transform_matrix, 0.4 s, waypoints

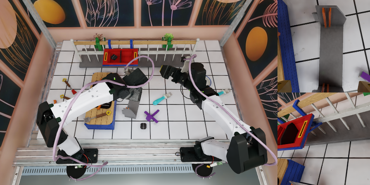R 359 -160 222, 80 47 -38, 22 -81 -55, 93. L 254 41 198, 49 -7 -87, -21 -98 -4, 56. Camera -164 1 945, 48 0 -88, -1 -100 0
right matrix: 0.565 0.215 0.797 0.359 -0.352 -0.810 0.468 -0.160 0.746 -0.545 -0.382 0.222; gripper: 0.093
left matrix: 0.849 -0.207 0.487 0.254 -0.201 -0.977 -0.065 0.041 0.489 -0.042 -0.871 0.198; gripper: 0.056

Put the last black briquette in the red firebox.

right matrix: 0.565 0.215 0.797 0.359 -0.352 -0.810 0.469 -0.160 0.747 -0.545 -0.382 0.222
left matrix: 0.867 -0.022 0.498 0.173 -0.029 -1.000 0.006 0.000 0.497 -0.020 -0.867 0.182; gripper: 0.057
